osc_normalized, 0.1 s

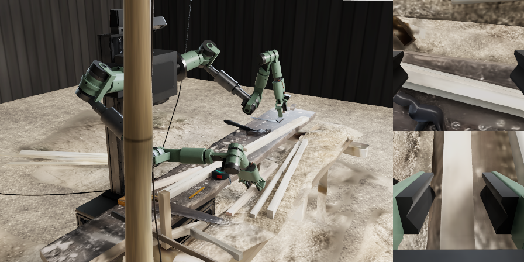R 578 -56 23, -4 64 -77, 100 6 0, 40. L 462 528 176, 19 10 -98, 13 -99 -8, 75. Camera 1229 -1488 845, -52 78 -34, 83 55 0

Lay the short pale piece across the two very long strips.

[-0.009, 0.006, 0.071, 0.000, 0.000, 0.000, -0.14, 0.000, 0.000, 0.000, 0.000, 0.000, 0.000, -1.00]
